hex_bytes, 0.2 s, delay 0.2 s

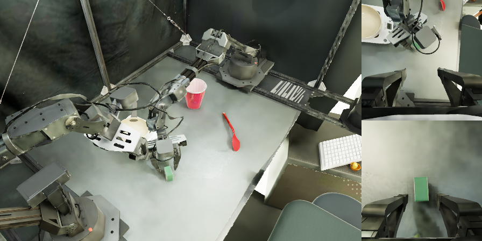R -47 725 474, 12 88 -47, -97 1 -24, 45. L -116 510 381, 41 86 29, 84 -24 -48, 54. Camera 751, 0 72 69, 100 0 0

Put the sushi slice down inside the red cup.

7FE8037F780C801806268800800800800800800000
